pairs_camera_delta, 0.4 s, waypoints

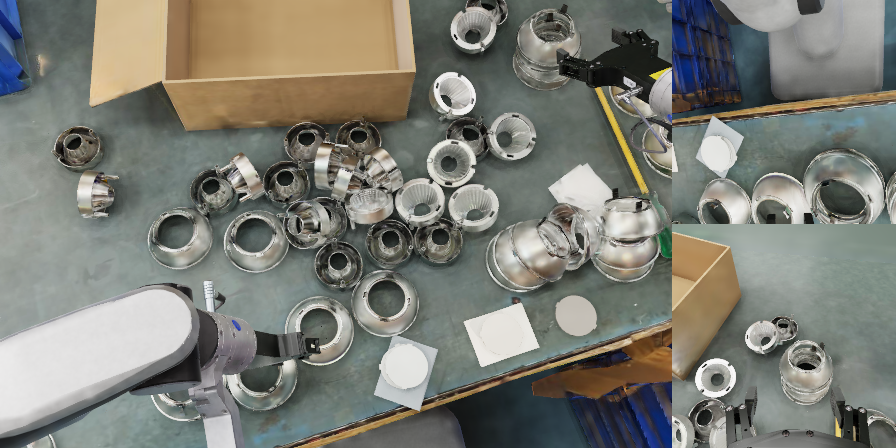R 315 -216 799, -30 -54 79, 92 -37 10, 69. L -57 156 775, 35 24 91, -92 26 28, 27. Camera 874, 0 -31 -95

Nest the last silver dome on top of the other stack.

L: position x=+45 y=-34 z=+20 rotation rx=+0.5 ry=-0.1 rz=+0.3 grip=+1
